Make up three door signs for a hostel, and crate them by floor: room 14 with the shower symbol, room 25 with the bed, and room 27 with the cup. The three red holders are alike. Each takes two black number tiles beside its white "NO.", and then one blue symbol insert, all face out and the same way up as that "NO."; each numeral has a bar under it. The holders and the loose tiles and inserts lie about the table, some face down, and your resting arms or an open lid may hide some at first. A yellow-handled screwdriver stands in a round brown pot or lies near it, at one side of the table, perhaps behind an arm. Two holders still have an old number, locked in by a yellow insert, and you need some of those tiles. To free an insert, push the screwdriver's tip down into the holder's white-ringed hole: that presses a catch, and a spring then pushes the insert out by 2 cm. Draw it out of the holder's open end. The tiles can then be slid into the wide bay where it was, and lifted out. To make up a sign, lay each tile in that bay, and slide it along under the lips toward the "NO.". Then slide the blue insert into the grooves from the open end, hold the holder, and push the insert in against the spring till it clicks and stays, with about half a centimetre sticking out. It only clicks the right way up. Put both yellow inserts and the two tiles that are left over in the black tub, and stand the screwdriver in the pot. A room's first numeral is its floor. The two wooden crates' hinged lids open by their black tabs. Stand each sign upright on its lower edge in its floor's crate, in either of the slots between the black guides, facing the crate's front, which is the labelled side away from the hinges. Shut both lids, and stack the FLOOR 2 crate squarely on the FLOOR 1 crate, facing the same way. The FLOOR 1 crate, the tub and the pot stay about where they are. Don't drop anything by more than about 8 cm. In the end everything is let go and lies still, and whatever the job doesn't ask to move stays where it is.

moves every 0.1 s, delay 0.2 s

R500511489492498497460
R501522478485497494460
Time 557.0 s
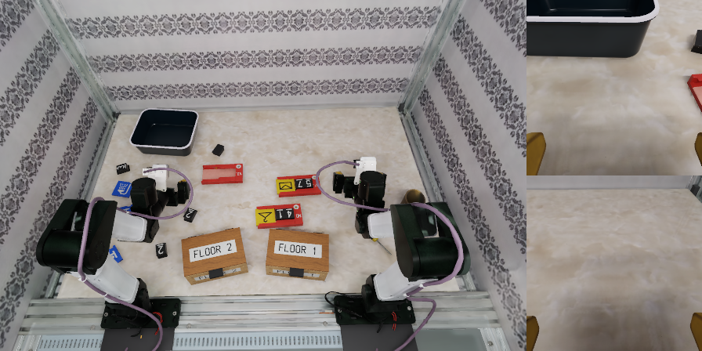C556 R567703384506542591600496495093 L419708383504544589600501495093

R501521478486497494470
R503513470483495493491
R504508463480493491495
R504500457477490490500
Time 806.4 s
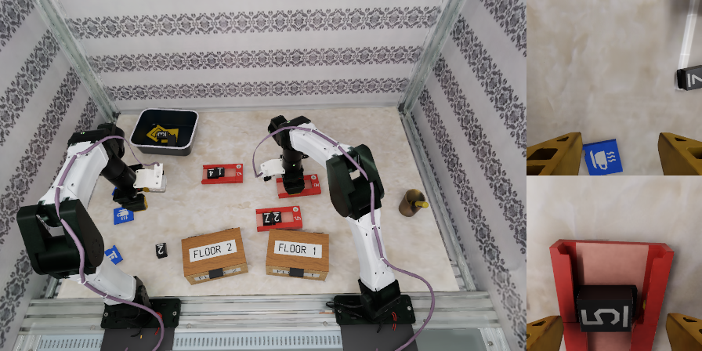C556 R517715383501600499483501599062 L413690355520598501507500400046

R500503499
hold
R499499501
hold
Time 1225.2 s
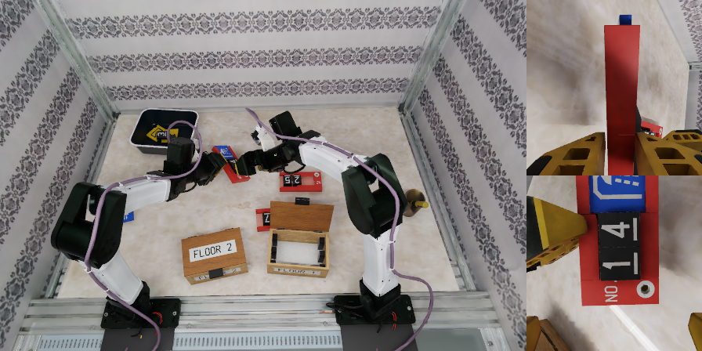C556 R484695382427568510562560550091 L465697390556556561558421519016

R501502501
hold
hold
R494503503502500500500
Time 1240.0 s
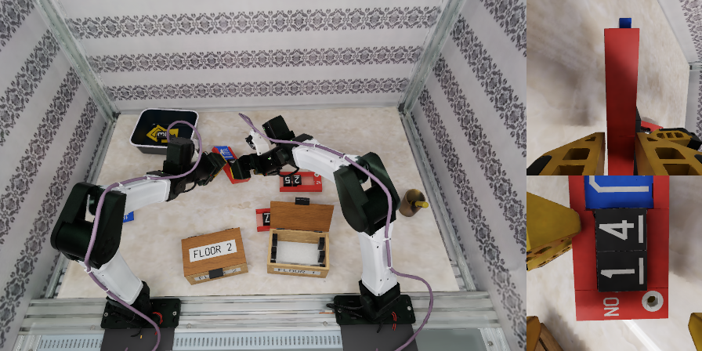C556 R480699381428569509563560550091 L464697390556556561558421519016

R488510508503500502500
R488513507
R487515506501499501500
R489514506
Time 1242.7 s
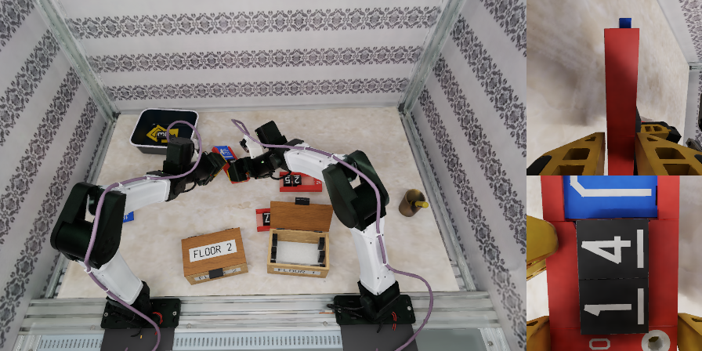C556 R475704383427568510562559551070 L464697390556556561558421519016

L500501499499501501515
R499496500 L499505498
R499495500 L499505498
R499495500 L499505498
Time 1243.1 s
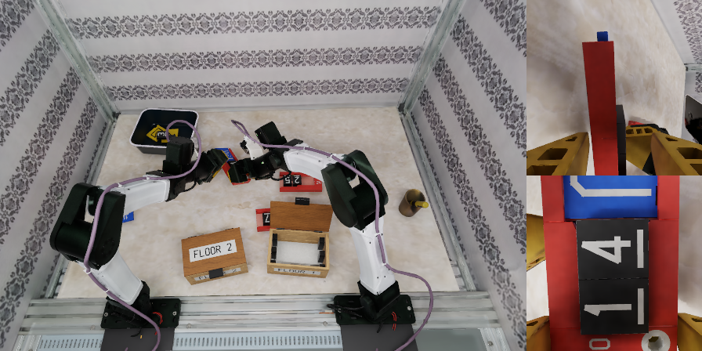C556 R475706382428569509563559550070 L465696391556555562558420518037

R505489500501500502490 L491505487495501503500
R512483500500501503490 L484505476492502504500
R512479505500503505490 L478495469491503505500
R512475512500506508490 L473489465491504506500
R509473513501507509490 L476491467490504507500
R504474511502506508490 L490491482492505506508
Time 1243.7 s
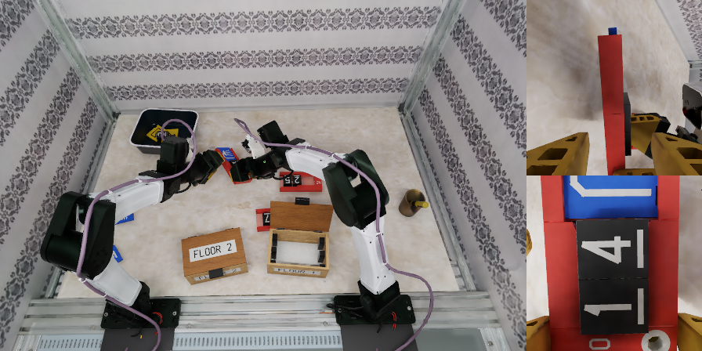C556 R478705384427568508563561547070 L459691386554558561561423519037

R500475509503504508490 L502491497494506505508
R498476507504503507490 L508486509497506504500
R498477507505503507490 L510486512498505503500
R499478508505503506490 L509496510496504503500
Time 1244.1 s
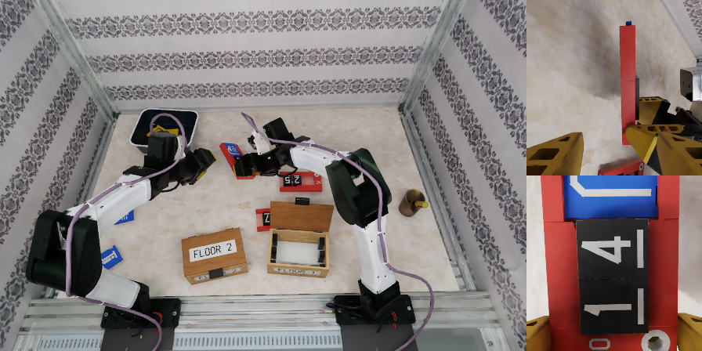C556 R479705386426567510563564543070 L456685383552561559565426519044

R499479507505502506490 L507504506495503503500
R500480506505502505490 L508510505495503502500
R500481505505502505490 L509513505496502501500
R500481505505502504490 L510514506496502500500
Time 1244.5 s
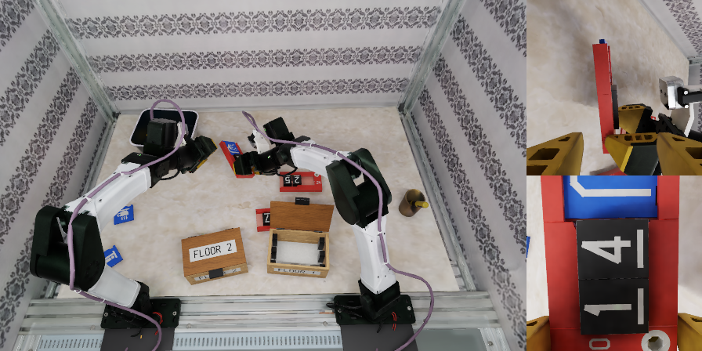C556 R479704387425565511563565542070 L458679387552561559567427516044

R500481504505501504490 L511513507497502500500
R500483503504501504490 L511510509
R501485502503501503490 L512507511500501499500
R500488501502500502490 L511504510
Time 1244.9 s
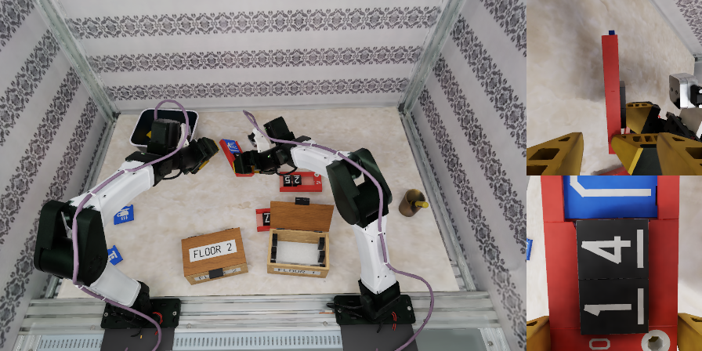C556 R478703388424564512562566543070 L459682388553563557568428517044

R500494500 L509502509
L507501509
R500503499 L506502508
R500503500 L506502508
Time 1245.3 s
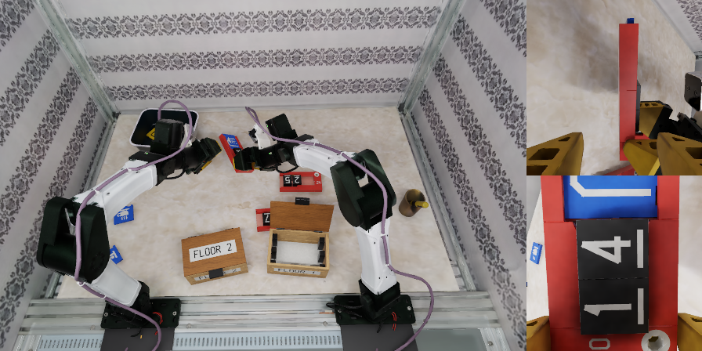C556 R478698388422561514560566544070 L460683388553563557568428516044

R500503500 L504502506
R500503500 L502501504
R500502500 L501500502
R500503500
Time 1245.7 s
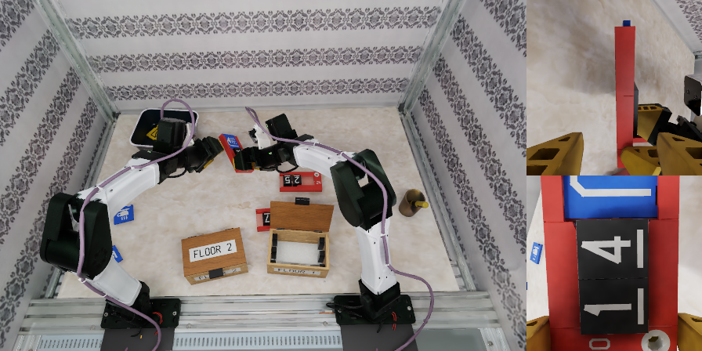C556 R478698388422561514560566544070 L462684390554563556567428516044

R500502500
R500502500
R500502500
R500502500
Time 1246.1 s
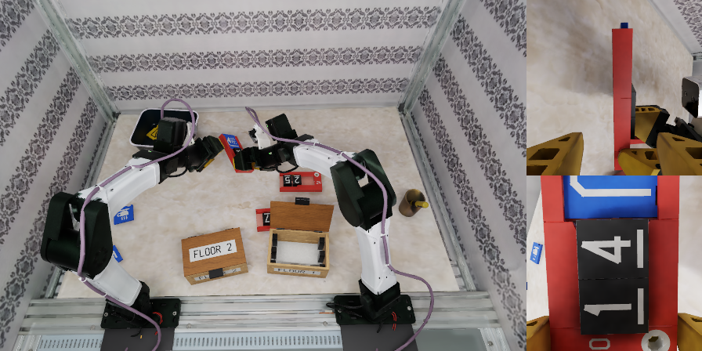C556 R478698388422561514560566544070 L462683390554562557567427516044

R500502500
R500502500 L504503505
L509506510500499500500
L512510512
L512511511
L509508510
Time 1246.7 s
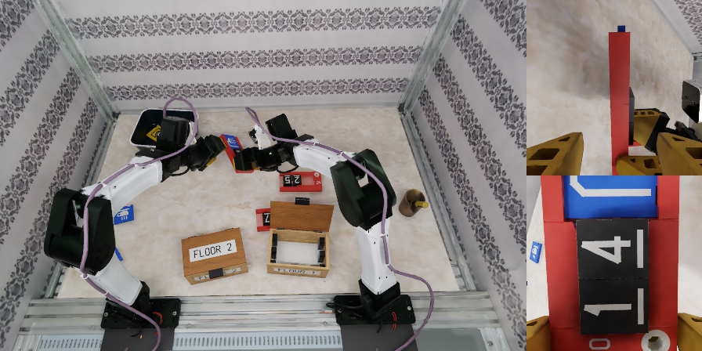C556 R479699388423562514561566544070 L464685392554562556567427516044

L507505509500499500500
R500502500 L504502507
R500503500 L503502506
R500503500 L503505505
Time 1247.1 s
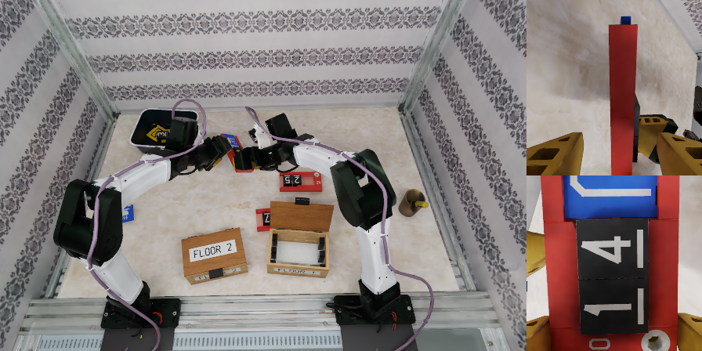C556 R478698388422562514561566544070 L468688395554563555567428517044

R500503500 L504507504
R500503500 L504507504
R500503500 L503505504
R500503500 L501502503
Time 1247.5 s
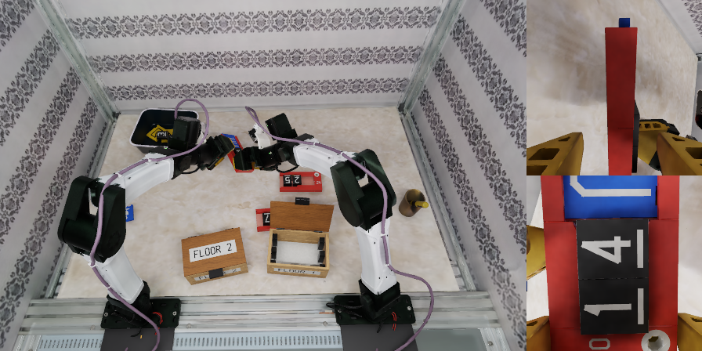C556 R478698388422562514561566544070 L469690396554563555567428517044

R500503500 L499501503
R500502500 L499500502
R500502500
R500502500
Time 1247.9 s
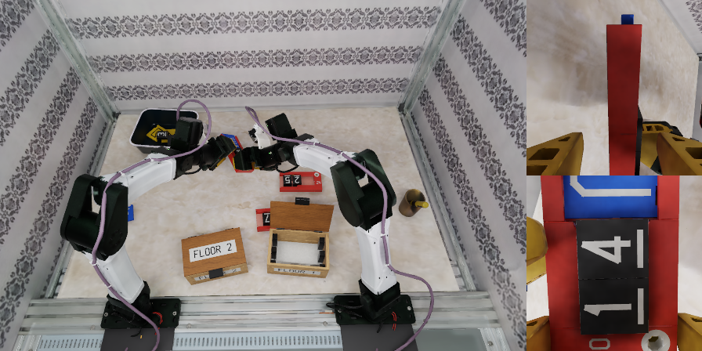C556 R478698388422562514561566544070 L469690396554563555567428517044

R500502500
hold
hold
hold
hold
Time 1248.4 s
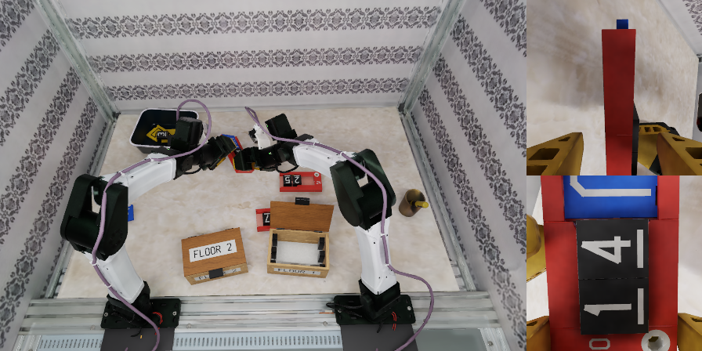C556 R478699388423562514561566544070 L469690396554563556567428517044

L500500500499500500464
L500500500499500500464
L500500499499500500481
L500500499499501500493
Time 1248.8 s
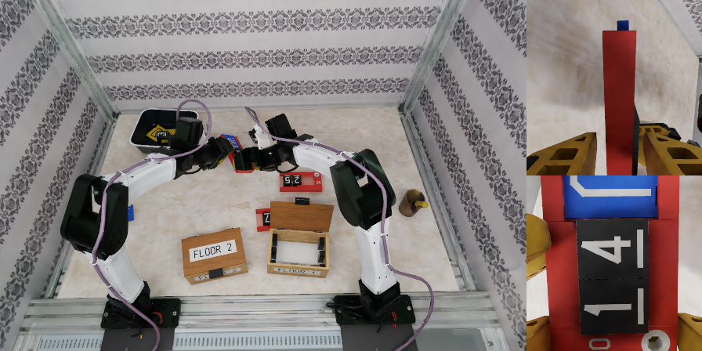C556 R479699388423562514561566544070 L469691397553563556567428517016

L500500499499501500493
L500500499499501500493
hold
hold
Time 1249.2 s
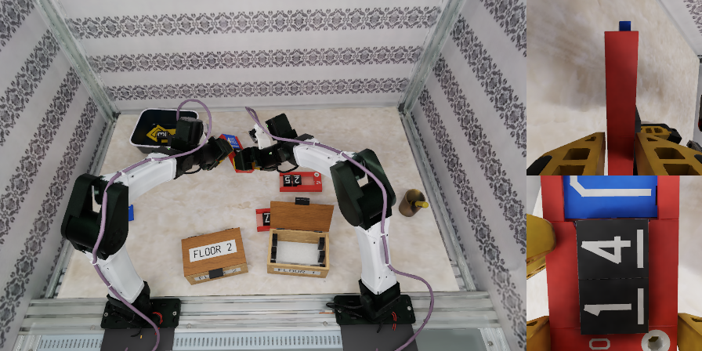C556 R479699388423562514561566544070 L469691397553563556567428517016

R500500500501501500522
R500500500501501500522
R501501500501501500515
R502502500 L500496501
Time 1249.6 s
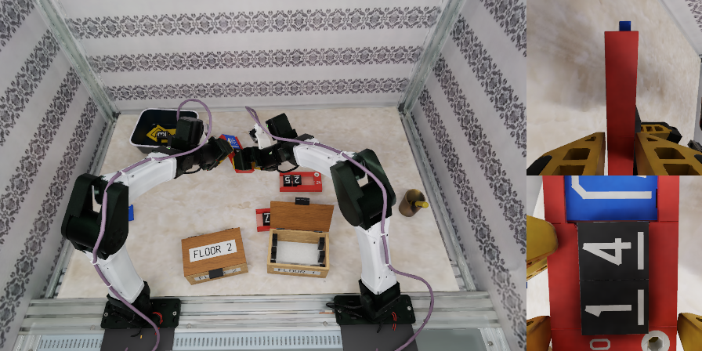C556 R478698389422561514560566544090 L469692396553565555568429519016

R502502499 L501494502
R502503498 L502494502503500499490
R509500493498500498500 L502494502503500499490
R517497489496499498500 L501494502
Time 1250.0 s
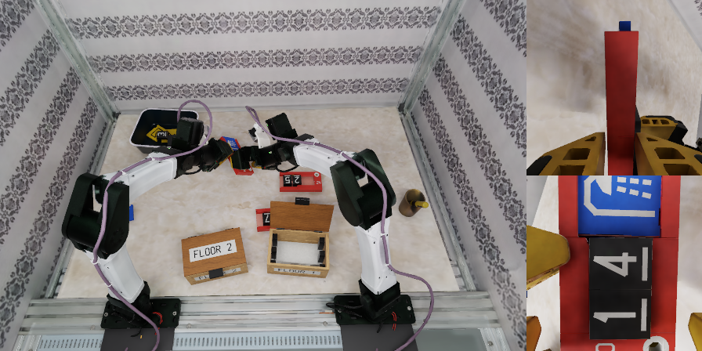C556 R478698389422561515560566545090 L469692396553565554568429520016

R526488487496498498500 L500494502
R531478486497498499500 L501494502
R531471485498498500500 L501495501
R522475485498498500500 L500496501
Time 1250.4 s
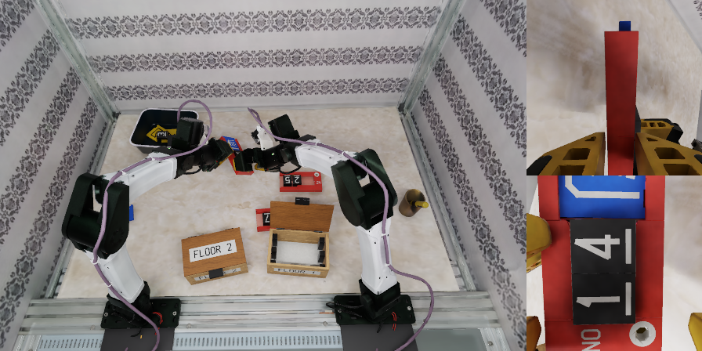C556 R482699388423562514561566544090 L469692396553565555568429519016

R516482486497498500500 L499497500
R514489489495499500500 L499499499
R514491491495499501500 L499499499
R509492492496499501500 L499499498
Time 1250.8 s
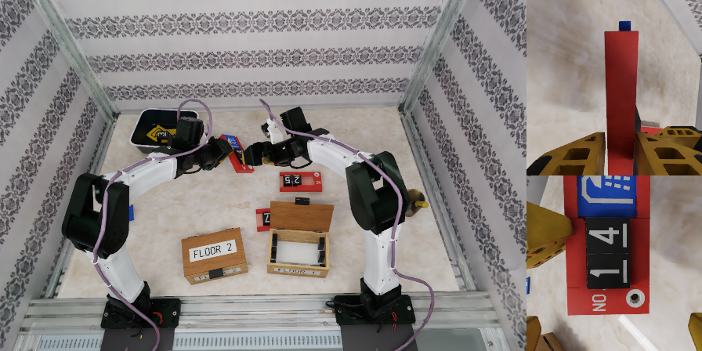C556 R488693388423562515561565544090 L469691397553564556567428518016

R502492492497499501500 L499500498
R495494490498498501500 L499500498
R494495491498498501500 L498500498
R492497491498498501500 L498500498
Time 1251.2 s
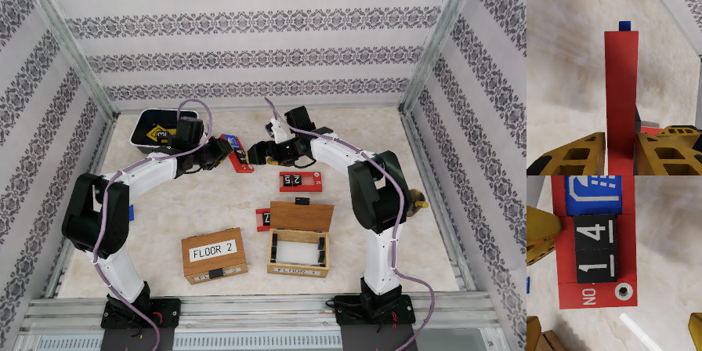C556 R491693389423562515562566543090 L469691397553564556567428518016

R491497491498498501500 L499500498
R492497492
R494497493 L499502500
R495497494 L499502500
R496497495
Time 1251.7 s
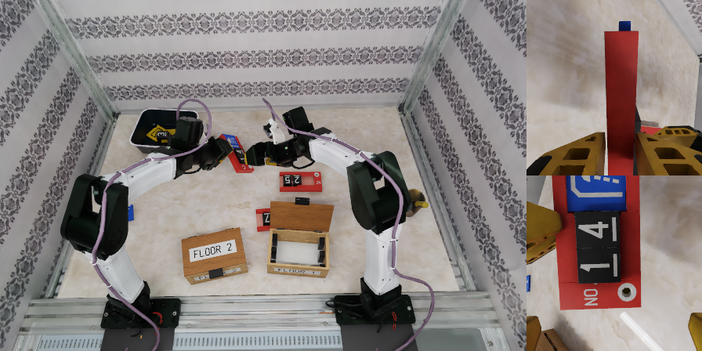C556 R489693388423562514561566543091 L469690397553563556567428517016

R496497495
R496497495
R497497496
R499497497
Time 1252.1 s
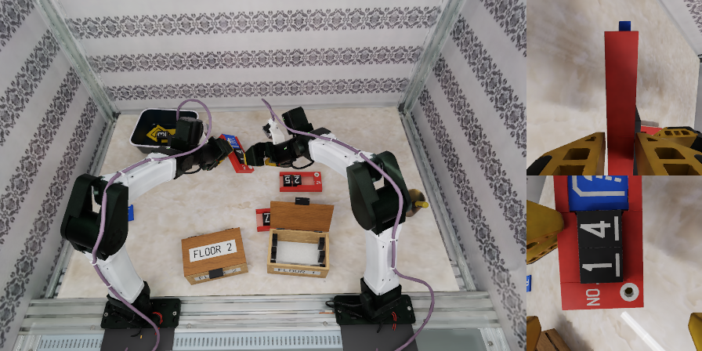C556 R489693387423562514561566543091 L469690397553563556567428517016

R500497498
R500498498
R501498499
R501498499
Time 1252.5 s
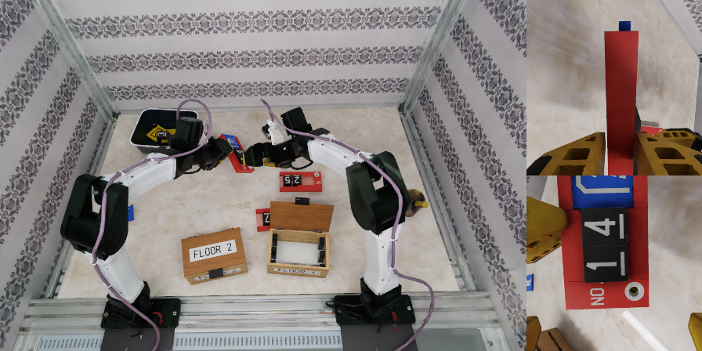C556 R488693387422562513561567543091 L469690397553563556567428517016

R501498499
hold
hold
hold
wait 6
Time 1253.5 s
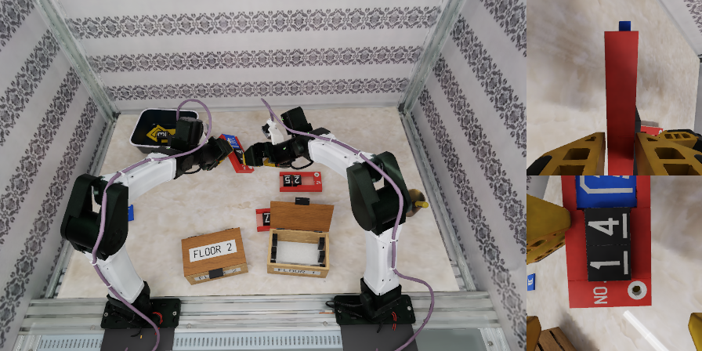C556 R488692387422562513560567543091 L469690397553563556567428517016

hold
R494503504501501500500
R487505507503501501500
R482508507
R479511508503500501500
R481515509
R485519512
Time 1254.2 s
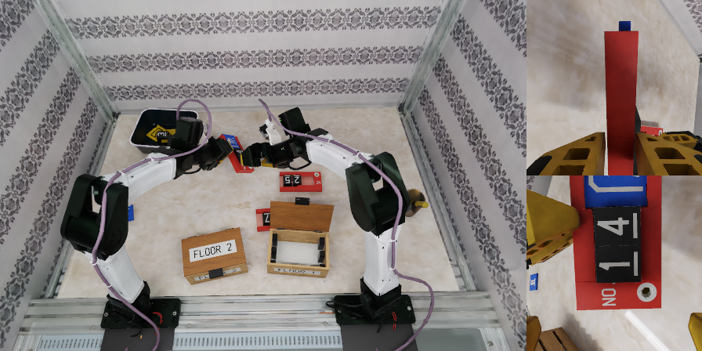C556 R485691385421560512559568544091 L469690397553563556567428517016

R488520514502502499500
R489522514501503498500
R489522513501502498500
R488522513501502498500
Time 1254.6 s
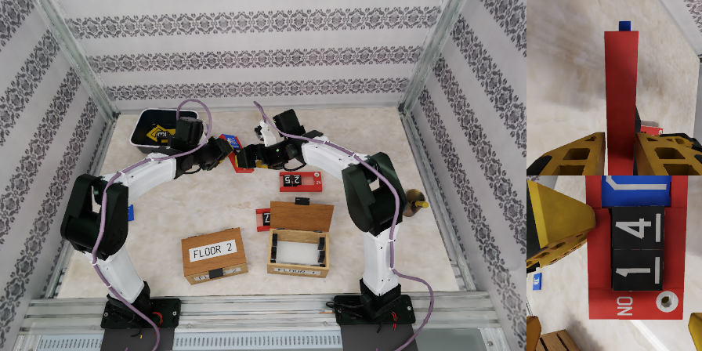C556 R482692385420560511558569544091 L469690397553563556567428517016

R488522514502502498500
R490520515502502498500
R492517515503503498500
R493515515503503498500
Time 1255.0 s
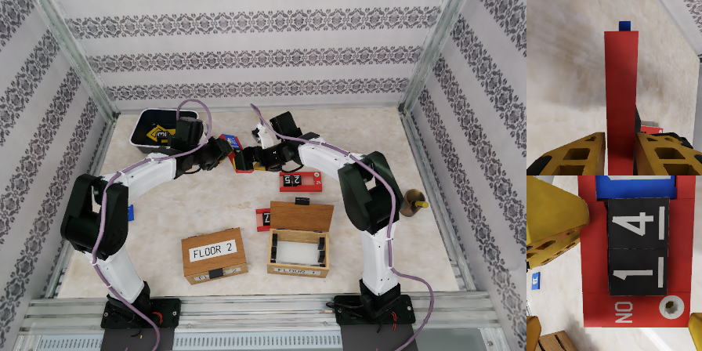C556 R480694384421560510558569544091 L469691397553563556567428518016

R494515514503503498500
R494515514502502498500
R494515514502502498500
R495515511
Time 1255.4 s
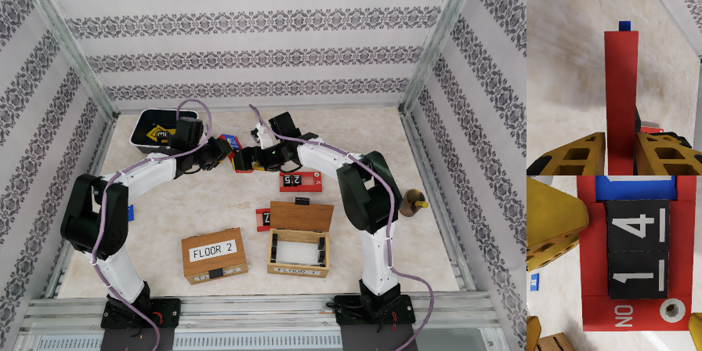C556 R480694385421560511558568544091 L469691397553564556567428518016

R497512505
R499505502
R500499502
R501498502
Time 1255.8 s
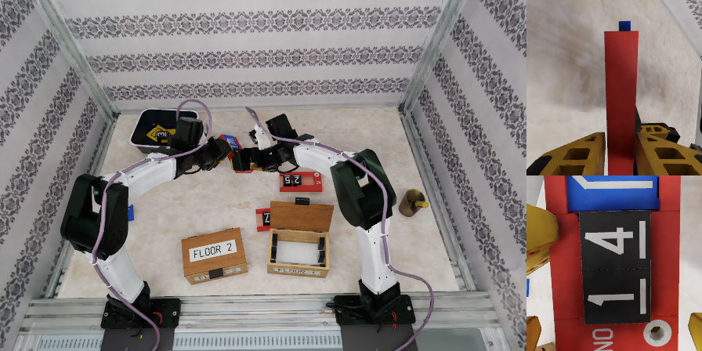C556 R479699387422562512560567544091 L469691397552564556568429518016

hold
hold
hold
R501499500500500500469
R501499500500500500469
